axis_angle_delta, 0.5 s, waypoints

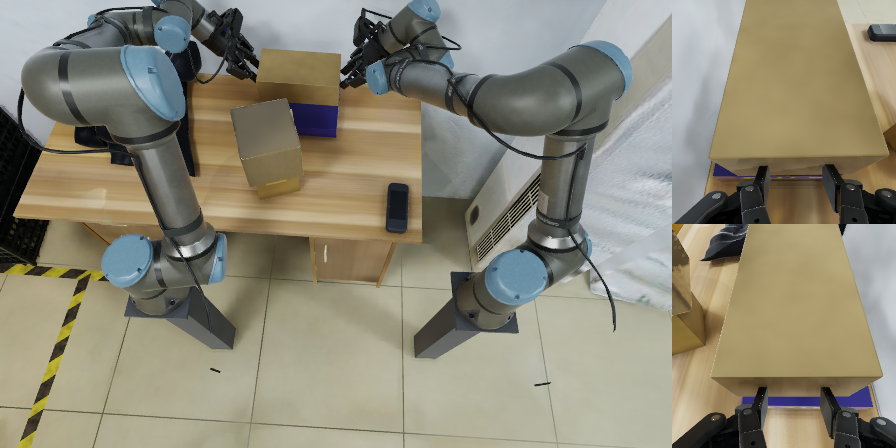R 604 -32 176, 2 64 -77, 100 -4 0, 51. L 613 223 176, -2 -64 -77, -100 2 1, 50. Camera -306 -23 1065, 44 0 -90, 4 -100 2

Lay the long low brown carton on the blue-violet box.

right position: 1.0 0.0 -3.0; rotation: 0.09 -0.14 -0.99 0.7; gripper: 5.0
left position: 1.0 -0.5 -3.0; rotation: 0.27 -0.19 -0.94 1.1; gripper: 5.0
